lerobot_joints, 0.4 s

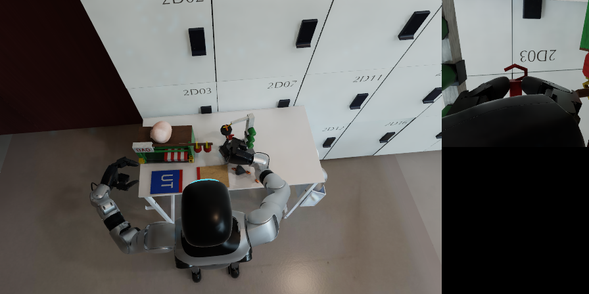R joints -49 -37 87 46 -73 51 -74, 393 -87 143, 98 20 -2, -20 98 -1, 14, tips -14 76 125, -14 98 123, -50 44 58. L joints -4 40 32 12 -10 15 -53, 264 278 172, 11 -98 -16, 99 11 -2, 57, tips 13 50 125, 15 116 132, 46 41 54. Camera -126 -34 1085, 46 -1 -89, -7 -100 -2
{"right_j1.pos": -48.9, "right_j2.pos": -36.5, "right_j3.pos": 87.1, "right_j4.pos": 45.7, "right_j5.pos": -72.8, "right_j6.pos": 51.0, "right_j7.pos": -74.2, "right_grip.pos": 14, "right_thumb_x.pos": -13.9, "right_thumb_y.pos": 75.5, "right_thumb_z.pos": 124.6, "right_index_x.pos": -14.2, "right_index_y.pos": 97.7, "right_index_z.pos": 123.0, "right_middle_x.pos": -50.2, "right_middle_y.pos": 44.1, "right_middle_z.pos": 58.4, "left_j1.pos": -3.7, "left_j2.pos": 40.2, "left_j3.pos": 32.3, "left_j4.pos": 12.1, "left_j5.pos": -10.2, "left_j6.pos": 15.0, "left_j7.pos": -53.2, "left_grip.pos": 60, "left_thumb_x.pos": 13.5, "left_thumb_y.pos": 50.1, "left_thumb_z.pos": 124.8, "left_index_x.pos": 14.8, "left_index_y.pos": 116.0, "left_index_z.pos": 132.4, "left_middle_x.pos": 46.0, "left_middle_y.pos": 40.6, "left_middle_z.pos": 54.3}

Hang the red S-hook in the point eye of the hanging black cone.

{"right_j1.pos": -48.9, "right_j2.pos": -33.6, "right_j3.pos": 88.2, "right_j4.pos": 47.1, "right_j5.pos": -73.9, "right_j6.pos": 52.0, "right_j7.pos": -72.3, "right_grip.pos": 0, "right_thumb_x.pos": -13.9, "right_thumb_y.pos": 75.5, "right_thumb_z.pos": 124.6, "right_index_x.pos": -14.3, "right_index_y.pos": 97.9, "right_index_z.pos": 123.1, "right_middle_x.pos": -50.2, "right_middle_y.pos": 44.1, "right_middle_z.pos": 58.4, "left_j1.pos": -3.7, "left_j2.pos": 40.2, "left_j3.pos": 32.3, "left_j4.pos": 12.1, "left_j5.pos": -10.2, "left_j6.pos": 15.0, "left_j7.pos": -53.2, "left_grip.pos": 66, "left_thumb_x.pos": 13.2, "left_thumb_y.pos": 51.0, "left_thumb_z.pos": 124.7, "left_index_x.pos": 14.6, "left_index_y.pos": 115.2, "left_index_z.pos": 132.3, "left_middle_x.pos": 46.0, "left_middle_y.pos": 40.6, "left_middle_z.pos": 54.3}
